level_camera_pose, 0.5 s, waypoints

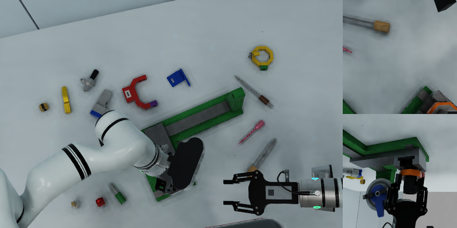R 122 896 84, -96 29 4, -3 4 -100, 35. L 7 987 126, 27 96 -9, -36 1 -93, 43. Camera 1063, 0 96 27, 100 0 0
R531724271404529504497504400035 L502747282527596491464501407043

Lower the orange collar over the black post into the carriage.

L502750282527596491464501407000
